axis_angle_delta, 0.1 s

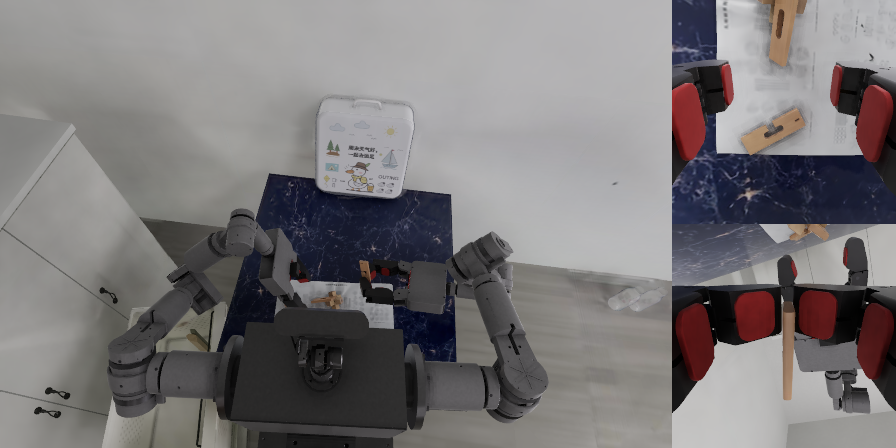R 390 -90 136, 16 97 -17, -94 20 27, 1. L 344 95 76, -7 -30 -95, -100 2 7, 106. Camera -156 -29 1333, 54 2 -84, 4 -100 1

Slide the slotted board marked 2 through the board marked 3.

right position: 0.0 -0.1 -0.1; rotation: 0.02 1.00 -0.07 0.2; gripper: 0.0
left position: -0.1 -1.6 0.2; rotation: -0.76 -0.32 -0.56 10.6
